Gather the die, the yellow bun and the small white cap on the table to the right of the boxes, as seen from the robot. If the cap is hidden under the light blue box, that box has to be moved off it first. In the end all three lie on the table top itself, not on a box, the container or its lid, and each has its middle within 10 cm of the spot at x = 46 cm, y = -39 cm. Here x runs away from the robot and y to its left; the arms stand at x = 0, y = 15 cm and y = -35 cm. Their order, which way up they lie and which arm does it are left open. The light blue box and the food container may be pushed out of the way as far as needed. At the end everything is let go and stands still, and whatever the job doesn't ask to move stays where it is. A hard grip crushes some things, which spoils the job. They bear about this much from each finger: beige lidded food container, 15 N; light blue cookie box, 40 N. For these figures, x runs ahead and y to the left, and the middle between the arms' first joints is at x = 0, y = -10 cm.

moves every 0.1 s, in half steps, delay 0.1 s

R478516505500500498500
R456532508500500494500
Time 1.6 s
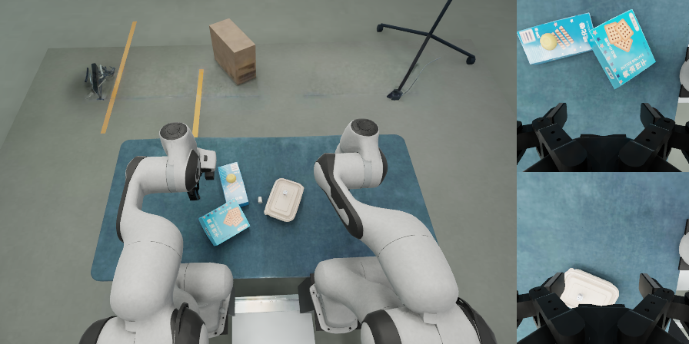C562 R565737363501600500505500400085e570651245 L441737359500600499504499400085e445651241

R433550512500500492492
R415566513498502494492
R409576513496502496492
R431562510494502498500
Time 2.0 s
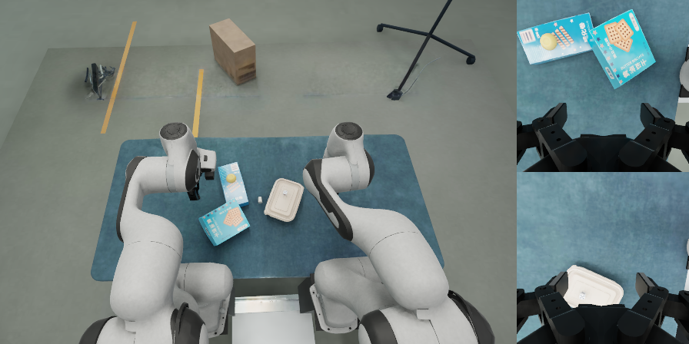C562 R556742365506600503506503400077e569650247 L441737359500600499504499400085e445651241

R433562510494502498500
R429562512496504498500
R419566516
R433556510
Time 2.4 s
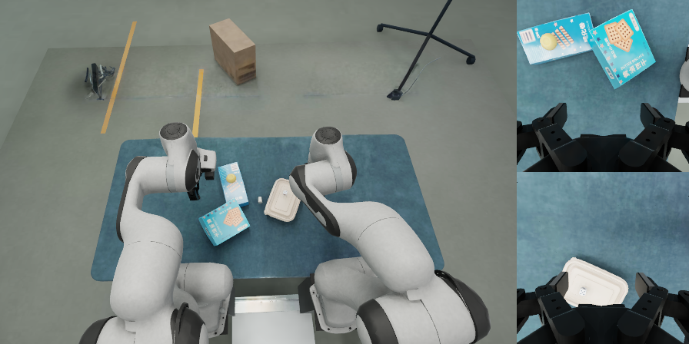C562 R548749367509600503506503400077e568647254 L441737359500600499504499400085e445651241

R429558510494502500492
R427560512494504498492
R415564515494504498492
R429552512494502498500
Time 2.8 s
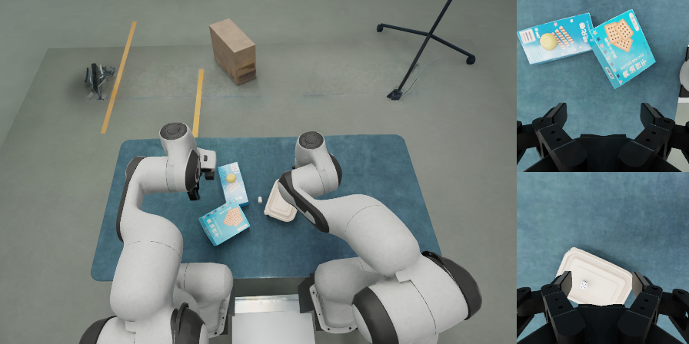C562 R539756368511599503505502400069e565645262 L441737359500600499504499400085e445651241

R427556514494502498500
R425558518496502498500
R419564520496502496500
R435554517496502496500
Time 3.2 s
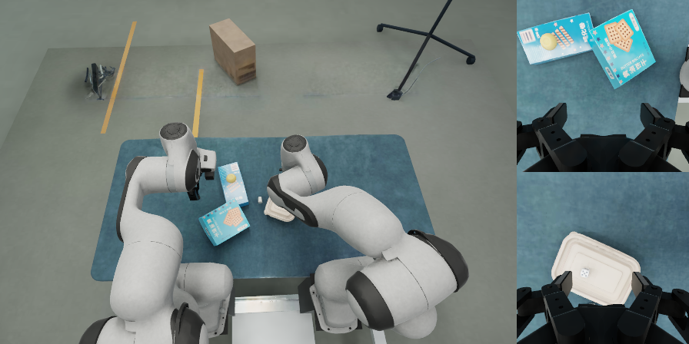C562 R529762369512599503505502400068e563644271 L441737359500600499504499400085e445651241

R433556516496502494492
R431560520496502494492
R421566522496502494493
R435556517496500496500
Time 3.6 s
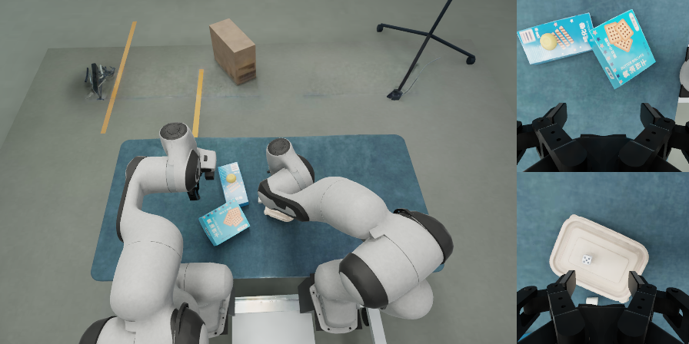C562 R520769371515599503505502400060e560643281 L441737359500600499504499400085e445651241

R433560516496500496500
R431564518496502494500
R423570520496502494500
R435558515
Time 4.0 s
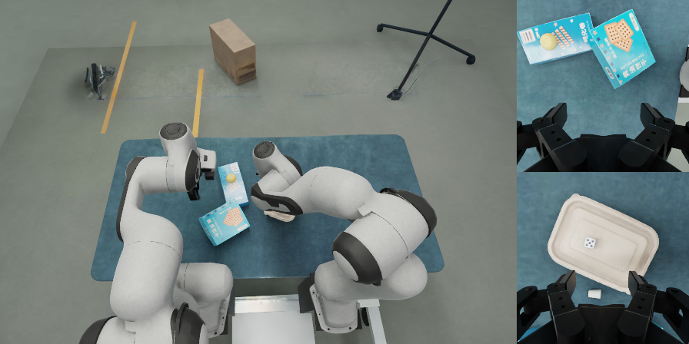C562 R512775373518598503505502400061e558644293 L441737359500600499504499400085e445651241

R435570515496502496500
R441578517
R437588517498502494500
R447574511
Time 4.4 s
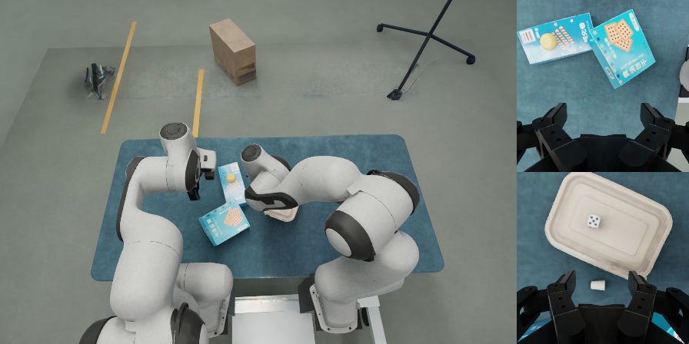C562 R504783374520598503505502400061e555648305 L441737359500600499504499400085e445651241

R455578510
R467576510
R475574513
R479570511
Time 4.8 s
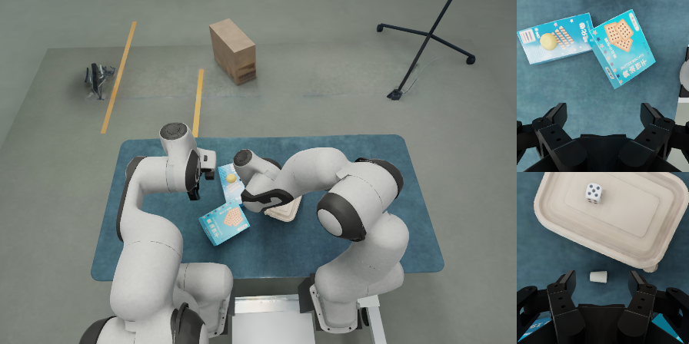C562 R499792375520598501505500400061e552652315 L441737359500600499504499400085e445651241

R483560509
R486552507
R490544507
R492540508
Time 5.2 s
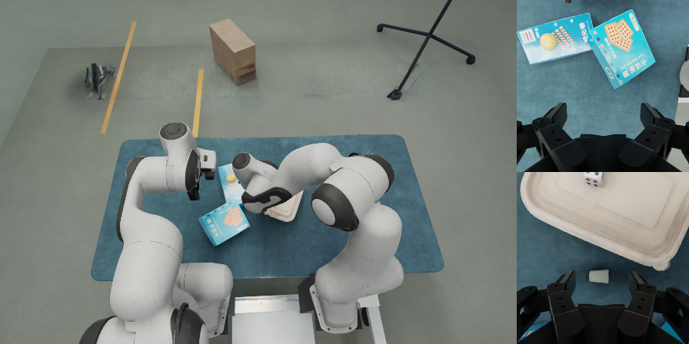C562 R498799375520598500504500400061e551655321 L441737359500600499504499400085e445651241

R492538508
R492536506
R492538506
R492536506
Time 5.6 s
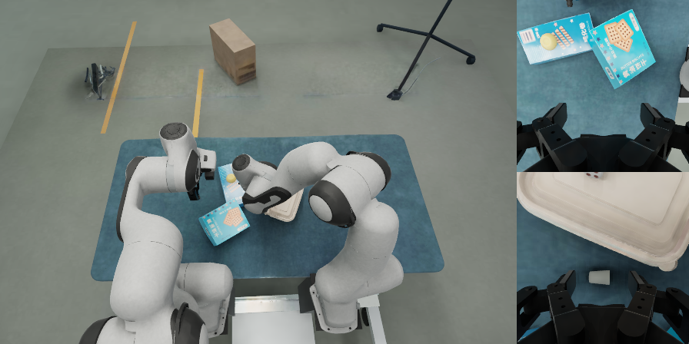C562 R497801375520598501504500400061e550657323 L441737359500600499504499400085e445651241

R494532506
R494526506
R494522506
R494518506
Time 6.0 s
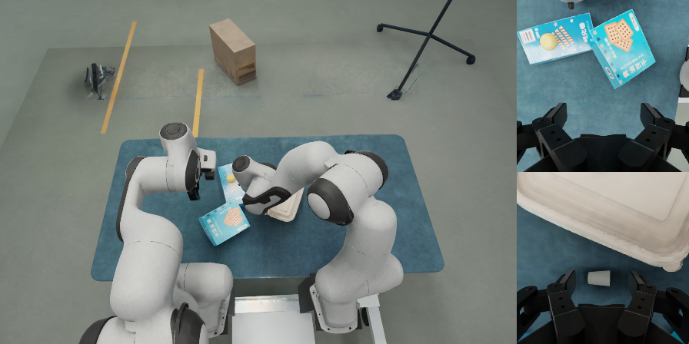C562 R497803375520598500504499400061e549658324 L441737359500600499504499400085e445651241

R494516506
R494516504
R496514504
R498512504
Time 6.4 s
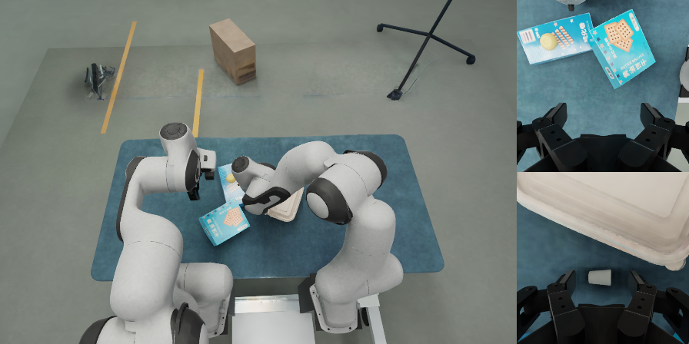C562 R497804375520598501504500400061e549658325 L441737359500600499504499400085e445651241

R498512504
R498512504
R498510504
R496510504
R496510504
R496512502
R498512502
R498512502
R498512502
R498512502
R498512502
R498510502
R498508502
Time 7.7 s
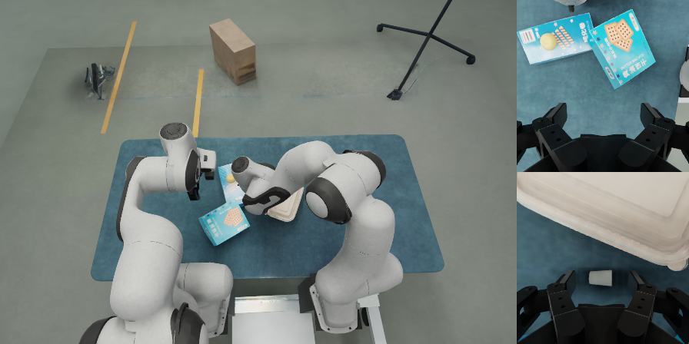C562 R497805375521598501504500400061e549659325 L441737359500600499504499400085e445651241

R498504502
hold
hold
hold
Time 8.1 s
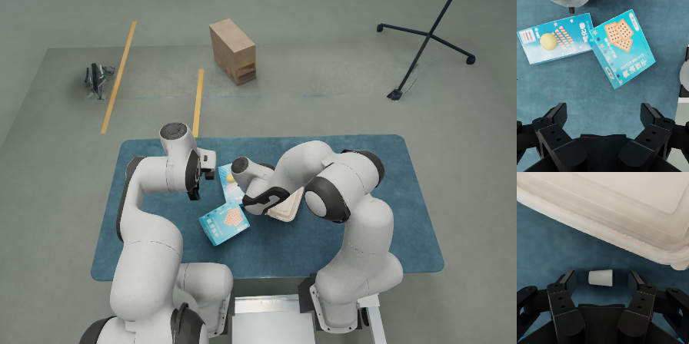C562 R497806376521598501504500400061e548659326 L441737359500600499504499400085e445651241

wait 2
R500498500500500500460
R500498500500500500460
R500498500500500500460
R502498500500500500460
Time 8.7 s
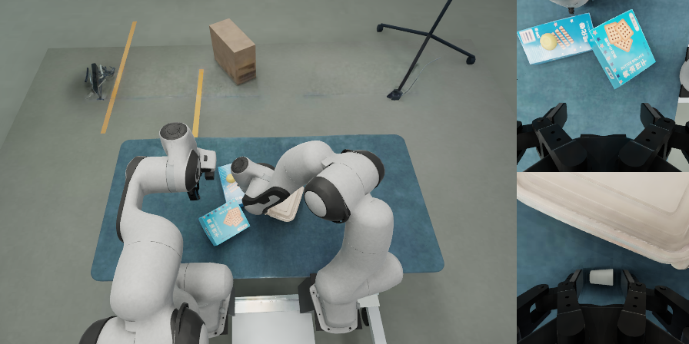C562 R496805376521598501504500400029e548659326 L441737359500600499504499400085e445651241

R502494498500500500470
R504496500500500500475
R504496500500500500475
R504496500500500500475
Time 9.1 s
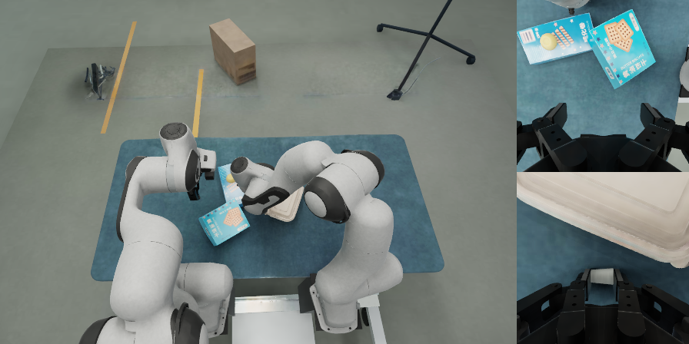C562 R496805376521598501504500400025e549658325 L441737359500600499504499400085e445651241

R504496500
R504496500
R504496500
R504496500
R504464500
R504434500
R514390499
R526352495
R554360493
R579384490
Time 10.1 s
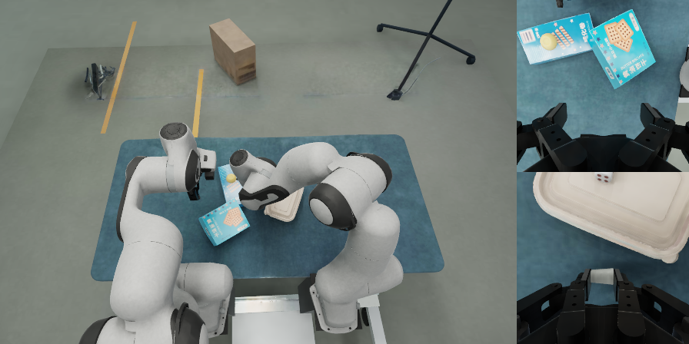C562 R497790379520598502503501400025e551654317 L441737359500600499504499400085e445651241

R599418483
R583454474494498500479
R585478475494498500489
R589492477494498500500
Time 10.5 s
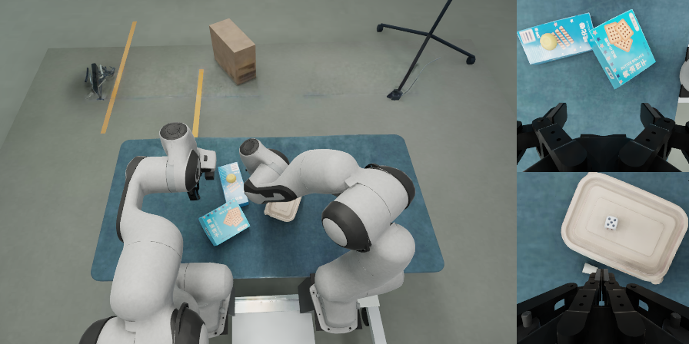C562 R508780380521598503503502400001e556648306 L441737359500600499504499400085e445651241

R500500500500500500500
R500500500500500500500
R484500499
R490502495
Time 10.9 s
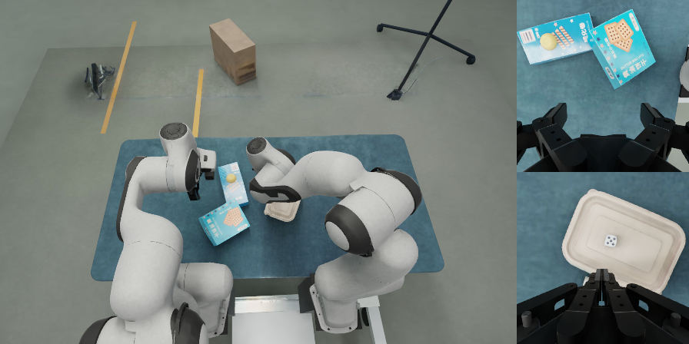C562 R512779381521598503503502400001e557647304 L441737359500600499504499400085e445651241

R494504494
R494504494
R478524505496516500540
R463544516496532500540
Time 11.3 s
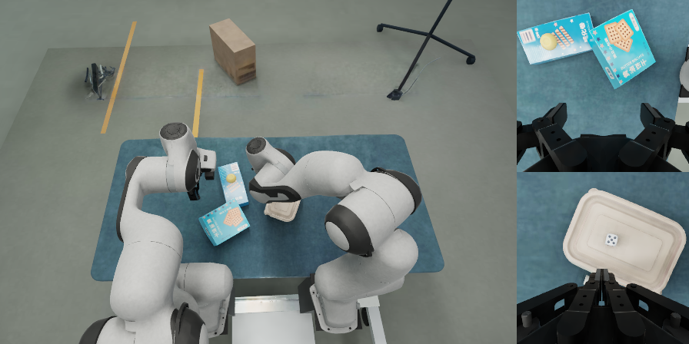C562 R512780381521598503502503400001e556648306 L441737359500600499504499400085e445651241

R455570524494544500540
R452592527492548502540
R463584522490538501540
R475582519492528500540
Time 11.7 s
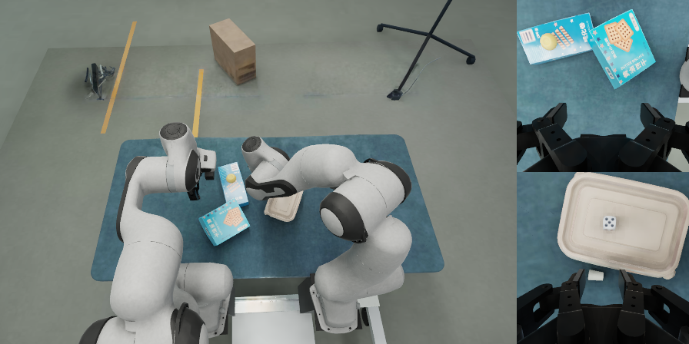C562 R506788384520598497479502402052e555652315 L441737359500600499504499400085e445651241

R483572515494520500533
R487562513498516500520
R487554509498512500508
R490544507500508500500
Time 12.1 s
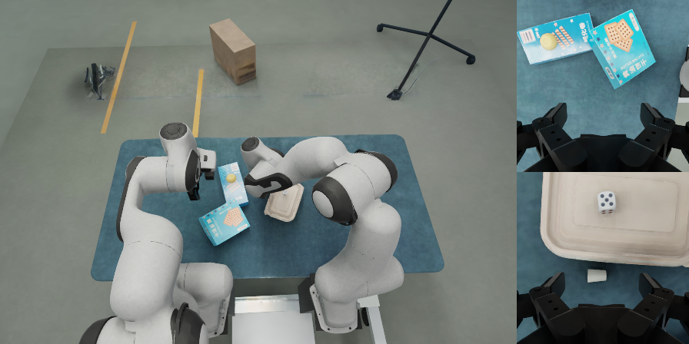C562 R505798385520598493470499405085e553657324 L441737359500600499504499400085e445651241

R492538506
R492532506
R494528504
R494526504
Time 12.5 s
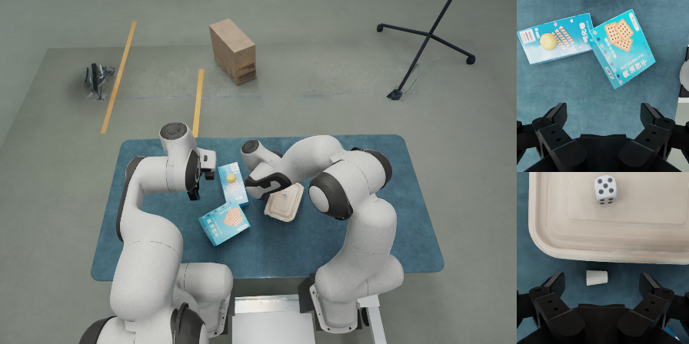C562 R505802385520598492468499405085e552659328 L441737359500600499504499400085e445651241

R494526506
R494524506
R494520506
R494514504
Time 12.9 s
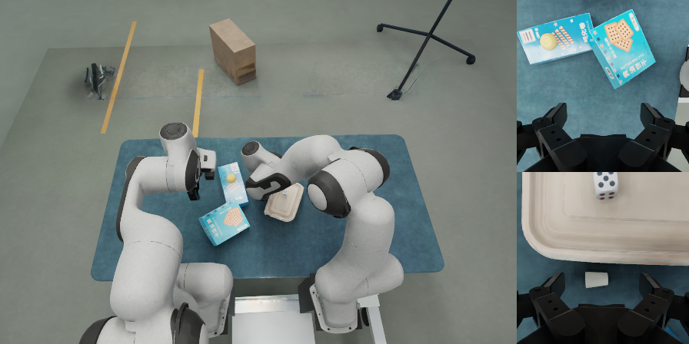C562 R505805385520598492468499405085e551661329 L441737359500600499504499400085e445651241

R494510504
R494508504
R494506506
R494506506
R496506504
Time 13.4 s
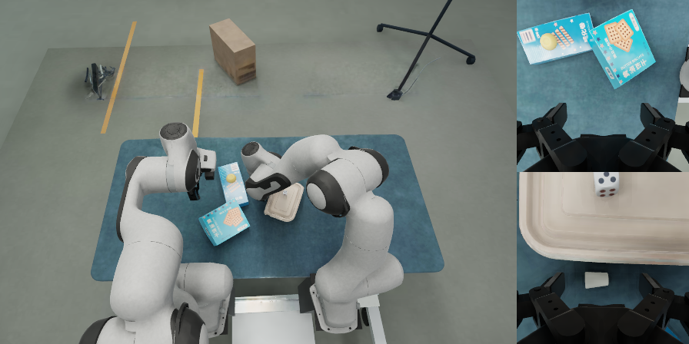C562 R505805385520598493468499405085e551661330 L441737359500600499504499400085e445651241

R496506504
R498506502
R496506502
R496506502
R496506502
R496506502
R498506502
R498504502
R498502502
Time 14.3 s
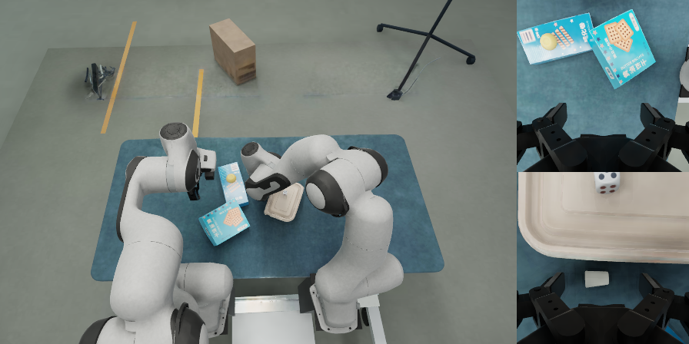C562 R504806386520598493468499405085e551661330 L441737359500600499504499400085e445651241

hold
hold
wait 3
R500502500500500500460
R500502500500500500460
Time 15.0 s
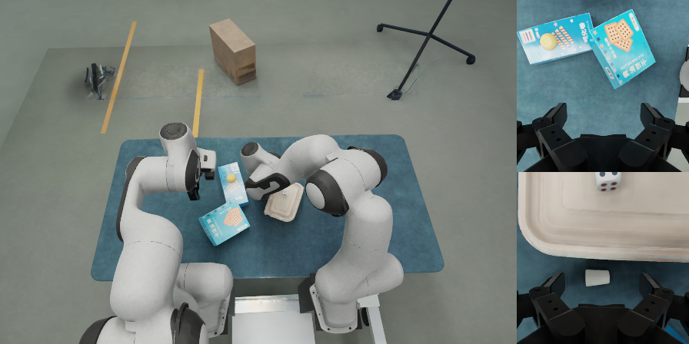C562 R504806386520598493468499405084e550662330 L441737359500600499504499400085e445651241

R500500500500500500460
R500500500500500500460
R500500500500500500460
R500502494498498500460
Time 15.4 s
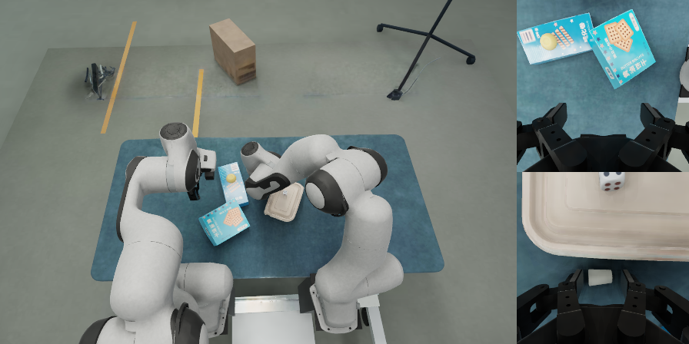C562 R504805387520598493468500405034e550662330 L441737359500600499504499400085e445651241

R500504494498498500466
R504500494498500500475
R506500494498500500475
R504500494498500500475
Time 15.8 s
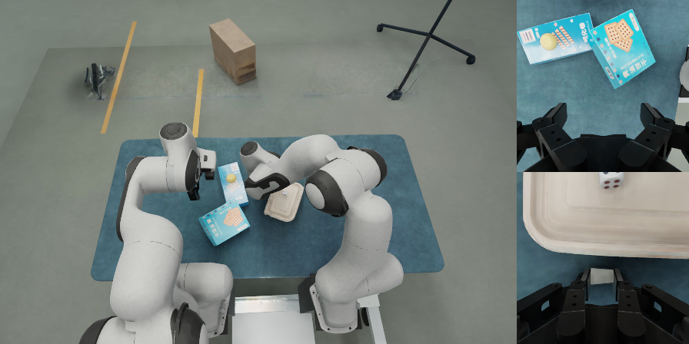C562 R504805387520598494469500405025e550661329 L441737359500600499504499400085e445651241

R504500494
R504500494
R504500494
R506500494
R504474494
R504448494
R512406497
R518366497
R550354505
R582358510
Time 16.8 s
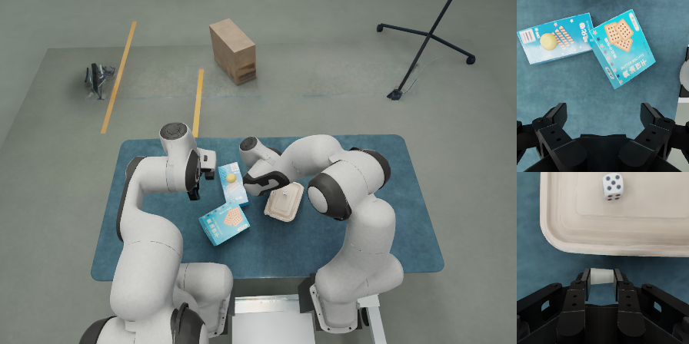C562 R505794389521598493468500405025e552657325 L441737359500600499504499400085e445651241

R604402512
R614446506
R610482500494498502490
R604500498494498504490
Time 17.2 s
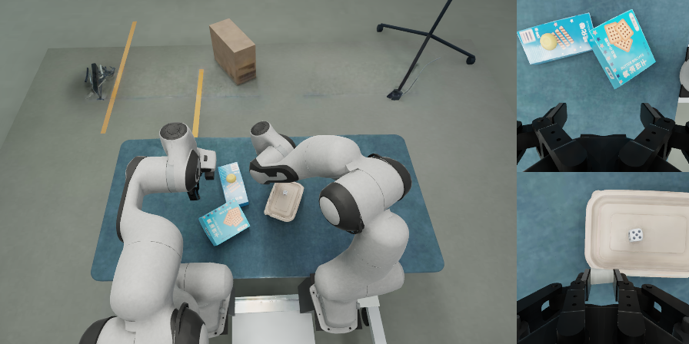C562 R519783394522597494468502405025e557652317 L441737359500600499504499400085e445651241

R598506501496498504490
R594502505498498506490
R594500509
R596498511
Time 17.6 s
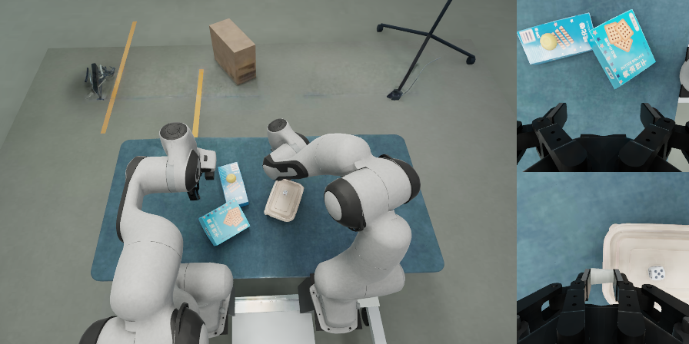C562 R533785398521597492467499406025e561652317 L441737359500600499504499400085e445651241

R596498511
R596500511
R595502513
R595504513500494502490
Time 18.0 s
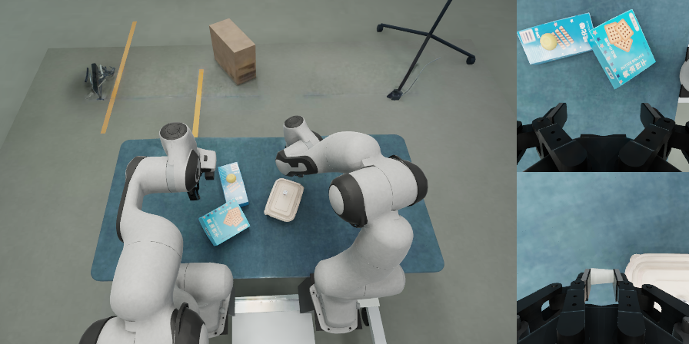C562 R547786401520598492466499406025e564652318 L441737359500600499504499400085e445651241

R593514515500494502490
R591524517500494502490
R585534517500494502490
R569550514500494502490
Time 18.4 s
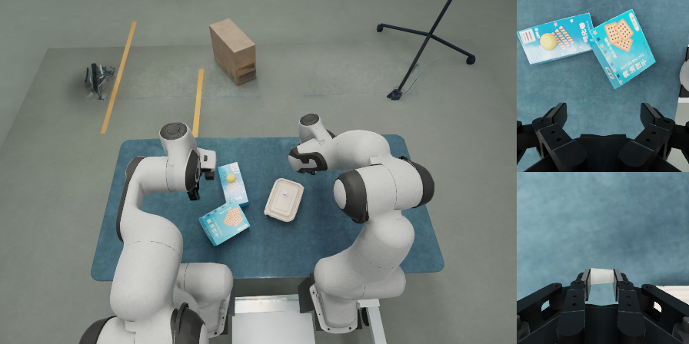C562 R561788405520598492466499406025e567653320 L441737359500600499504499400085e445651241

R553558513500494502490
R538558510500494502490
R528552509500494502490
R519536511
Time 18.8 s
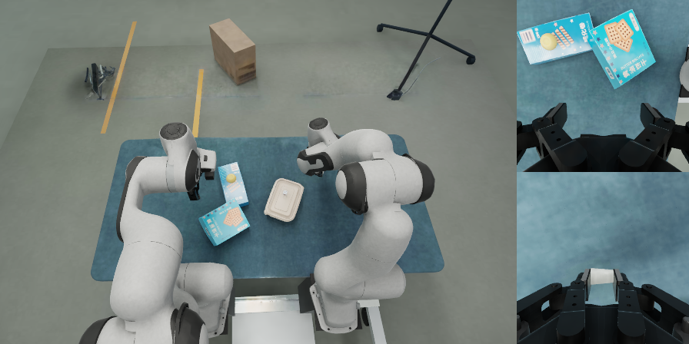C562 R568797406520598492467499406025e570655325 L441737359500600499504499400085e445651241

R513528511
R509522511
R508520508
R508520508
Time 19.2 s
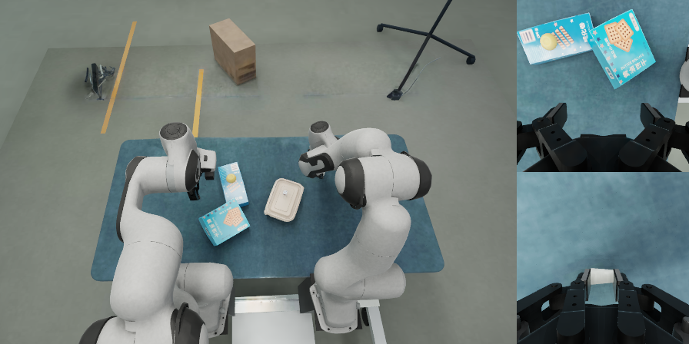C562 R570801406520598492468499405025e570658328 L441737359500600499504499400085e445651241

R508520506
R508520506
R506518506
R506512506
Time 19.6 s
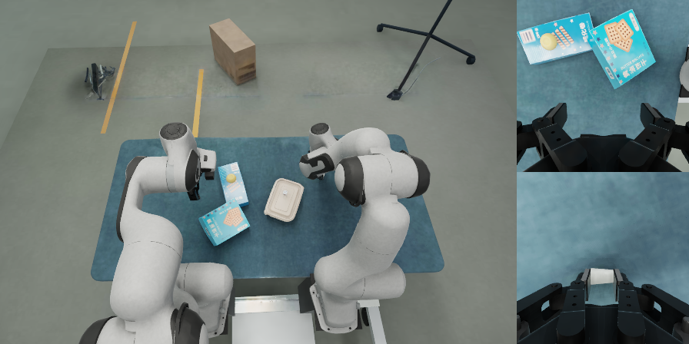C562 R570804406520598492469499405025e571659330 L441737359500600499504499400085e445651241

R504506508
R504502508
R502500508
R502500506
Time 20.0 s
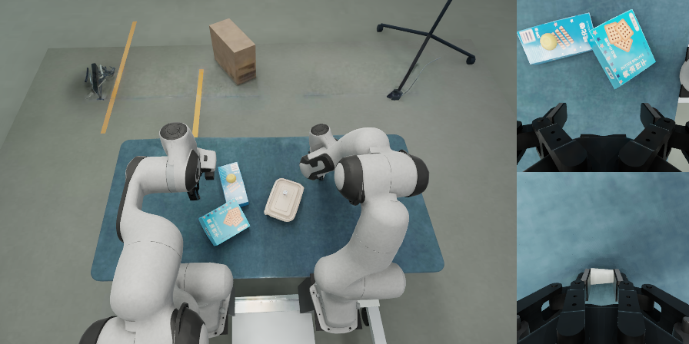C562 R570805406520598492469499405025e571660331 L441737359500600499504499400085e445651241

R502500506
R502500504
R502500504
R502500504
R502500504
R502500504
R502500504
R502500504
hold
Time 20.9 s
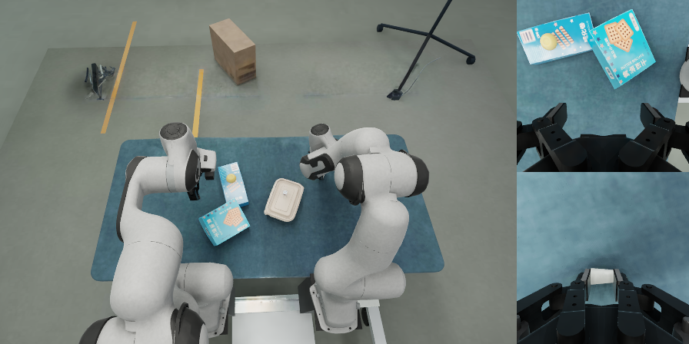C562 R570805407520598493469499405025e571660331 L441737359500600499504499400085e445651241

hold
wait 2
R502500500500500500522
R500500500500500500522
R500500500500500500522
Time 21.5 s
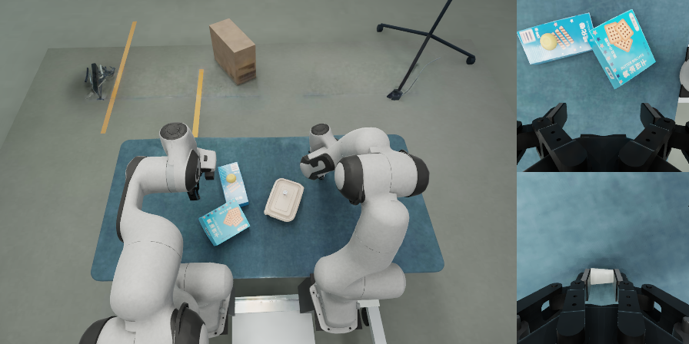C562 R571805407520598493469499405031e571660331 L441737359500600499504499400085e445651241

R498500500500500500516
hold
hold
hold
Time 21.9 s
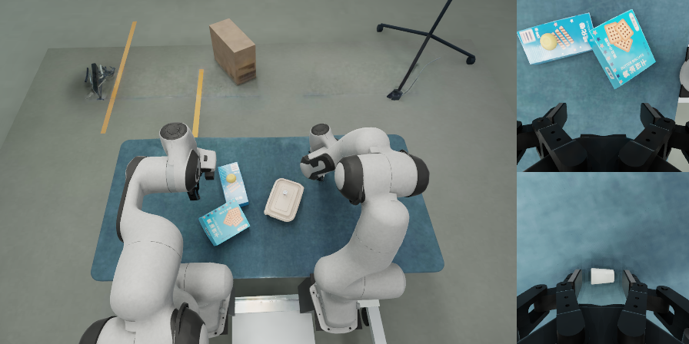C562 R571805407520598493469500405047e571659331 L441737359500600499504499400085e445650243

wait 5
R494474496 L509520517
R488448493 L520540533
R471428480500496504505 L529562552
R458414466500494506505 L539580562
R447406451499492510505 L545590564
R461426446497492510500 L537572550
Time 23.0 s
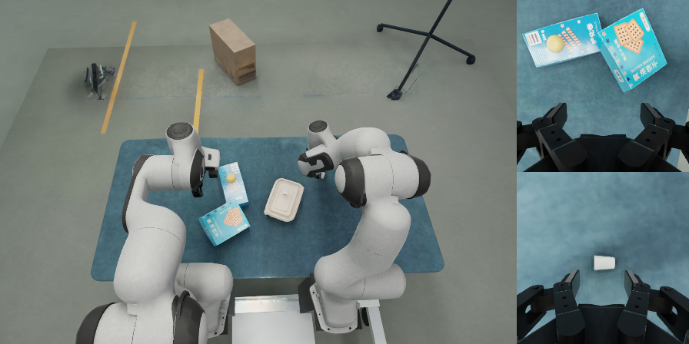C562 R565798408519598495471501404052e570657327 L444744366499600501503501400085e445647250

R456440434497490510513 L539568550
R450454425497488512513 L539564554
R436460420497486514512 L545566564
R450468431497488512500 L537552554
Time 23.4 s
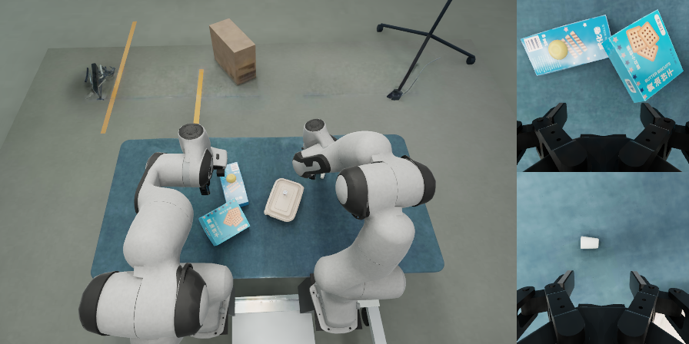C562 R557792403515599496475500403065e568652320 L448754372499600500502500400085e445644262

R448468433499486512513 L539558556
R444468433501486512513 L541564562
R432468426501484514513 L544570568
R447472435501488510500 L539558556
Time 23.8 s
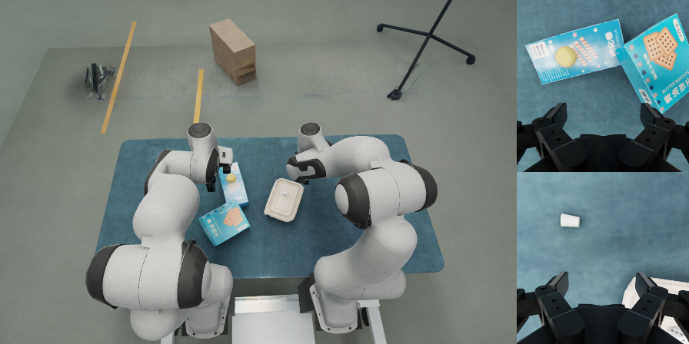C562 R548790397510599497480499402078e566650314 L452762379499600500502500400085e445643274

R444472433501488510507 L541564558498496498500
R442472433501486510507 L541566560
R432472428501484512507 L542572566
R449474437501488510500 L535558554
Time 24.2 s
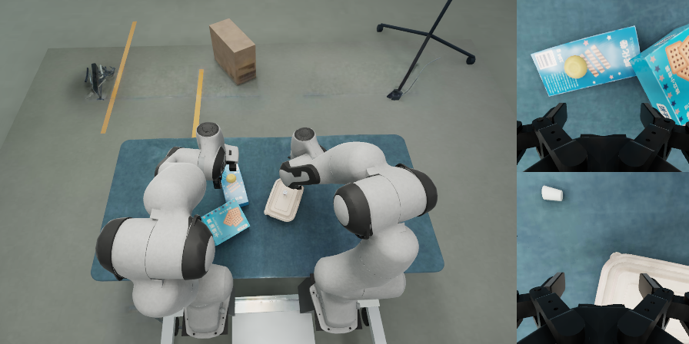C562 R538788391506600498486498401085e564648310 L456770386499600500503500400085e446643286

R453482437502490508500 L533562554
R459490442502492508500 L529558552
R461496444502492508500 L527556550
R465498448502492506500 L524552545
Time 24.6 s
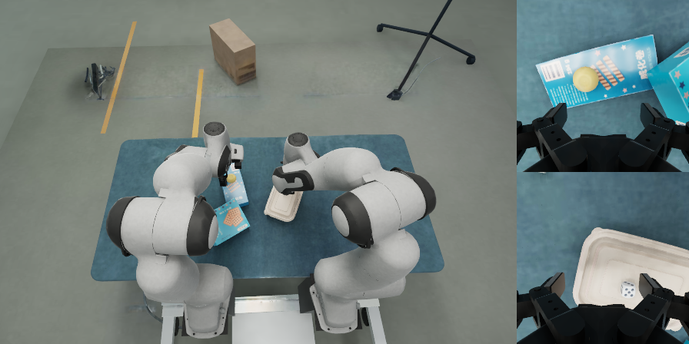C562 R530787385502600498489499401085e562647306 L460777392500600499503499400085e447645297

R474494455502492504500 L520544539
R484498461502496504500 L514538533
R492502468 L510534529
R498504470 L509530525
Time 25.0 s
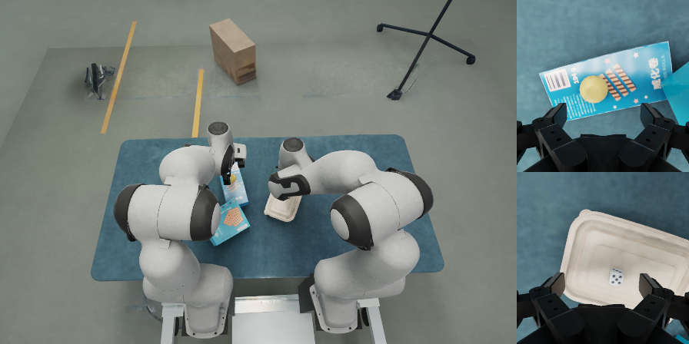C562 R526789382501600499492499400085e561647306 L462782395501600499504499400085e447647304

R500508472 L507528522
R498510472 L507528520
R495514474 L507528520
R493516476 L507528518
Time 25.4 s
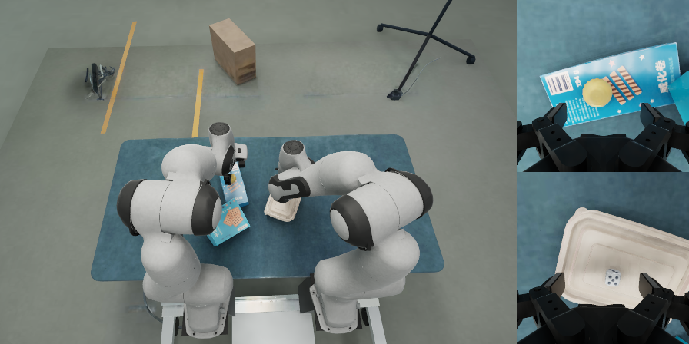C562 R525790381501600500492500400085e561647306 L463785396501600499504499400085e448649307

R493512478 L507522516
R495510480 L505518514
R499508482 L505512514
R499506482 L503510514
